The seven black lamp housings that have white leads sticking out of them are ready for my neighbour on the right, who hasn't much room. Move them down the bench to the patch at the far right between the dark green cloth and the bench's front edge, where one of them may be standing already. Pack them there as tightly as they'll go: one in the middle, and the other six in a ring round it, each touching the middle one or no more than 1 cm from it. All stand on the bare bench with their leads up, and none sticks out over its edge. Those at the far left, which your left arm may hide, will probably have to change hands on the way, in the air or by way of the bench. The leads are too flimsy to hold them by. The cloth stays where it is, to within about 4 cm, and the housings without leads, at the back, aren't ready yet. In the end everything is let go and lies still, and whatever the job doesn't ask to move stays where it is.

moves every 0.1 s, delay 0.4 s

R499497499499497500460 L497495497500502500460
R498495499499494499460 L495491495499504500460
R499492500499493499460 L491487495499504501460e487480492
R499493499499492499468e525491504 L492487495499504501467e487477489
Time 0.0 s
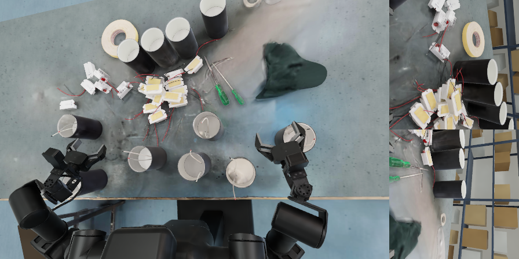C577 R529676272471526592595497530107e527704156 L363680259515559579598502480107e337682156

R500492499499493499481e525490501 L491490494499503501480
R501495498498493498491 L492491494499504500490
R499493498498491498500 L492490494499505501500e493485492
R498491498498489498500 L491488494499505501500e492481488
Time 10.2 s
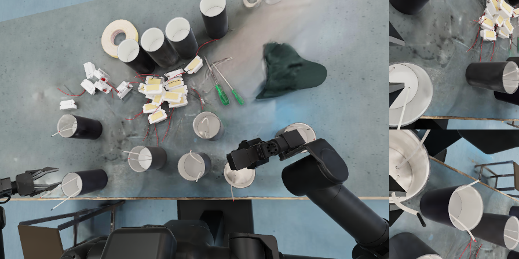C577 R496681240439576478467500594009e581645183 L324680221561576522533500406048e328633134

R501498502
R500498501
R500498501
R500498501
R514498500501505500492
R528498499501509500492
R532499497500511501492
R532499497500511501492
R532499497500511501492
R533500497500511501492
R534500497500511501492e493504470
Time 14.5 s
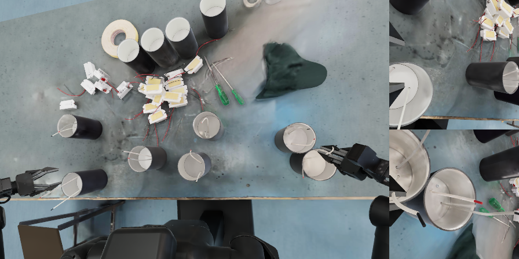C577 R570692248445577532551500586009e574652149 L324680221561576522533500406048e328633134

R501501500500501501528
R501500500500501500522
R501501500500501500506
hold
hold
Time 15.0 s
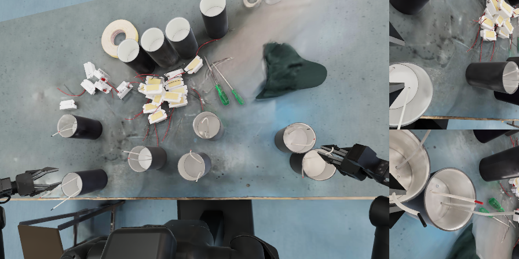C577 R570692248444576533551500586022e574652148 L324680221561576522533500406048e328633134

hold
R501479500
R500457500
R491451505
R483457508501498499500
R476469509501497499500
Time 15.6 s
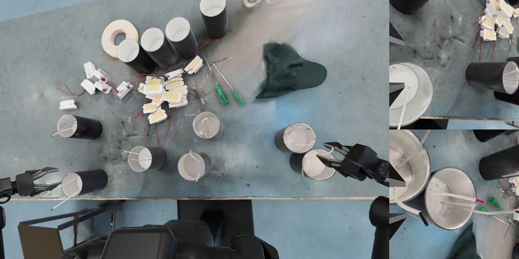C577 R570690248445576533552501585036e574652149 L324680221561576522533500406048e328633134

R473477511
R470482512501497499500
R469483512501497499500
R468486512500497500500
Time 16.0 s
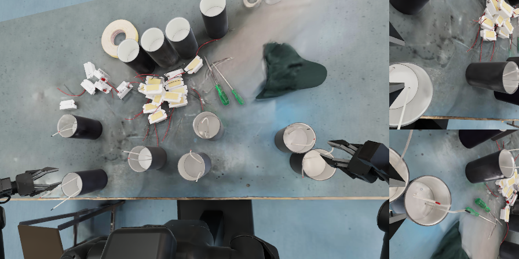C577 R566674250444576533552501586036e576649151 L324680221561576522533500406048e328633134

R468488512
R467491512501498499500
R466492512501497499500
R466495512500497500500
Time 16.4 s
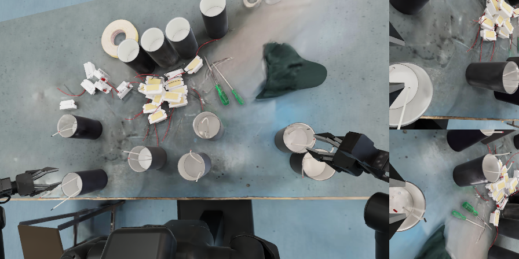C577 R554667254444576532549500587036e578647157 L324680221561576522533500406048e328633134

R466498512500497500500
R466499511500497499500
R466500511500497499500
R466501512500497500500
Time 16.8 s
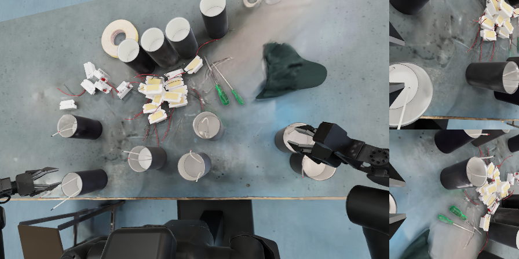C577 R538663260443576531547500588036e581644166 L324680221561576522533500406048e328633134

R467503512
R467504511499497499500
R467505511499497499500
R468507512
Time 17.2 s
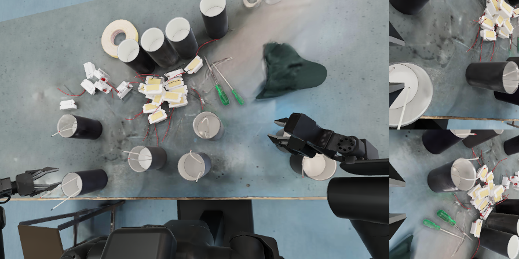C577 R526663265442576529545499590036e582640174 L324680221561576522533500406048e328633134

R469508512500498500500
R469510511500497500500
R470513511
R470516510498498499500
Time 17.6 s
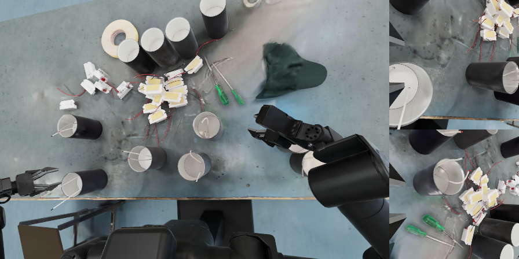C577 R512664269441576528542500591036e582634185 L324680221561576522533500406048e328633134

R470518510498497499500
R483512505
R487512504
R484513506
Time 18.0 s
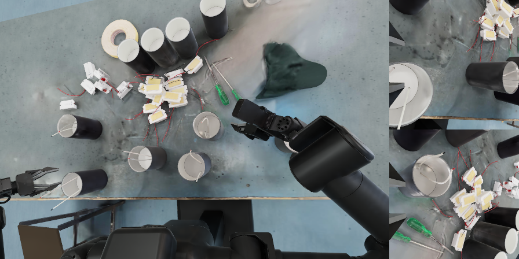C577 R499668274441576527540499592036e580628195 L324680221561576522533500406048e328633134

R482515505499498500500
R490509503
R493509502
R492509503
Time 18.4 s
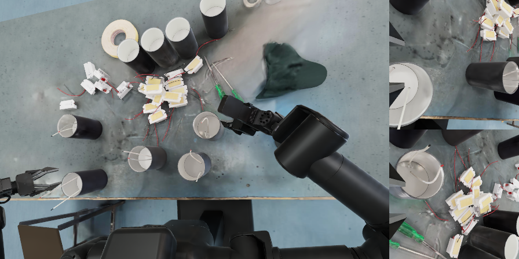C577 R491672277440576525538499592036e577625202 L324680221561576522533500406048e328633134

R492509502
R494507502
R495506502
R495506501
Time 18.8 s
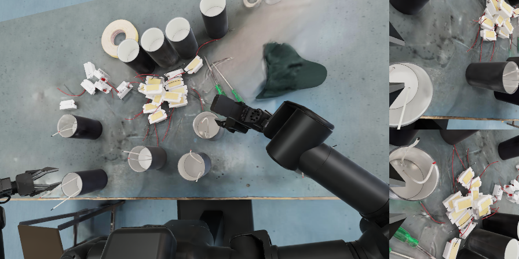C577 R487676279440576524537499593036e575624206 L324680221561576522533500406048e328633134

R495506501
R495506501
R495505502
R497504501
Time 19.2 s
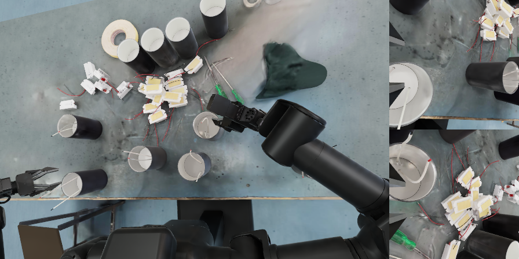C577 R484678280440576524537499593036e574624209 L324680221561576522533500406048e328633134

R499503500
hold
hold
hold
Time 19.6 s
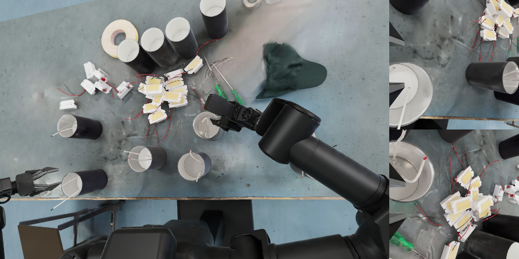C577 R482679280440576524537500593036e573623211 L324680221561576522533500406048e328633134

hold
hold
R495510503
R490517504
R491520503
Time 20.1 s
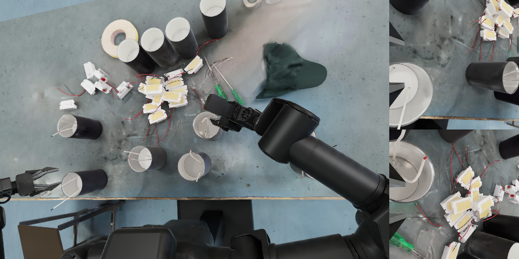C577 R482680280440576524537500593036e573624211 L324680221561576522533500406048e328633134

R495511501
R496509501
R495509502
R495510501
R496508502
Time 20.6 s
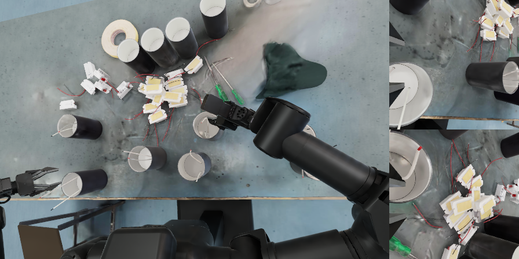C577 R479685282440576524537500593036e571624214 L324680221561576522533500406048e328633134

R497506502
R498505501
R498505501
R497506501
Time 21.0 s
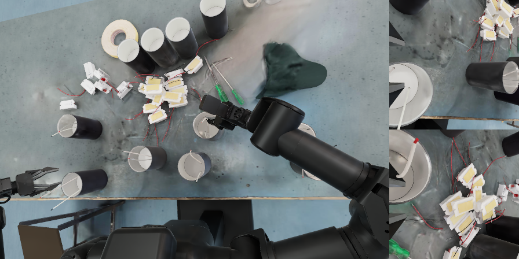C577 R477689283440576524537500593036e570625216 L324680221561576522533500406048e328633134

R497506501
R499503500
hold
hold
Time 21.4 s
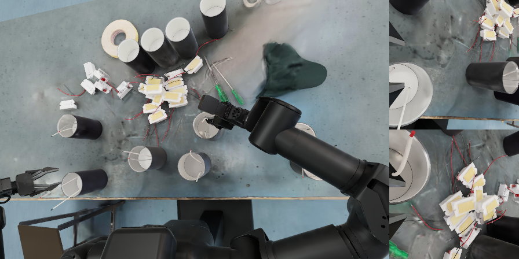C577 R476691283440576524537500593036e570625218 L324680221561576522533500406048e328633134

hold
R500500501500499500465
R500500500500499500465
R500500500500500500477
R500500500500500500493
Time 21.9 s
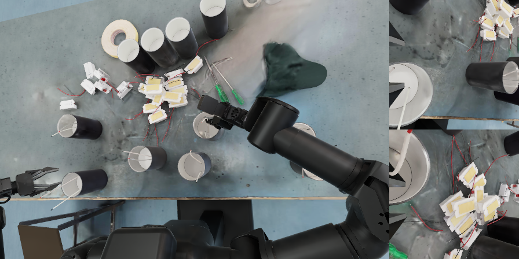C577 R475692283440576524537500593036e569625218 L324680221561576522533500406048e328633134

R500500500500500500492
R500500500500500500492
R500478500
R500455500
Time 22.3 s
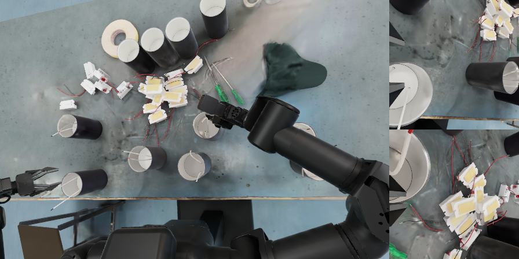C577 R475692283440576523536500593009e569625218 L324680221561576522533500406048e328633134

R497460504
R498481505503500501492
R500497501
R499497500
R499497500
R499497500
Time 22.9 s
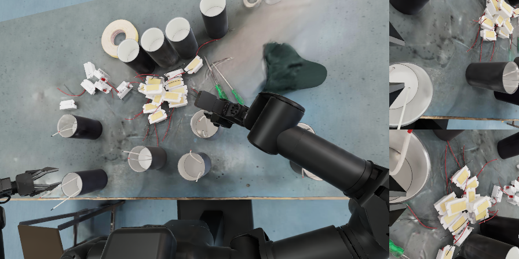C577 R476682283440577523536500593009e569622217 L324680221561576522533500406048e328633134

R499497501
R499497501
R499497501
R499497501
R499497501
R500498500
R500498500
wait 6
R513500504
R527500509
R534501513
R533501512
R533501511
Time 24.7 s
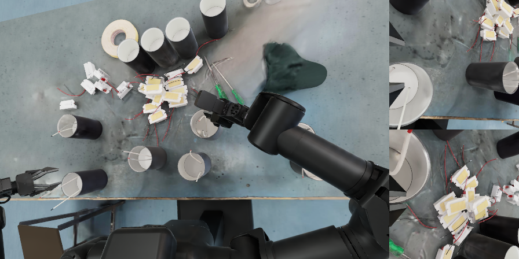C577 R476681283440577523536500593009e570622217 L324680221561576522533500406048e328633134

R533501511
R534502511
R534501511
R534501511
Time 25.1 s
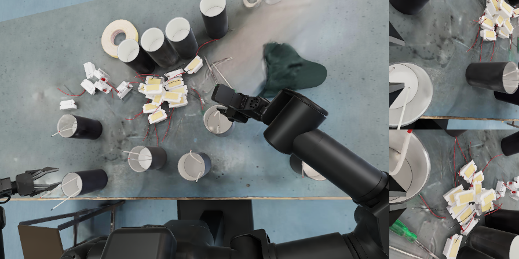C577 R489681287440577523535500594009e573624211 L324680221561576522533500406048e328633134

R533501512
R534502511
R534503511
R534503510
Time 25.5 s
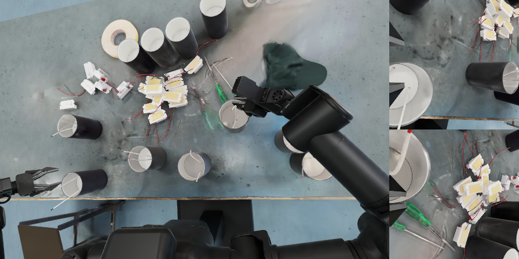C577 R502681291440576523535500594009e576626206 L324680221561576522533500406048e328633134

R534504510
R535504510
R535504509
R535504508
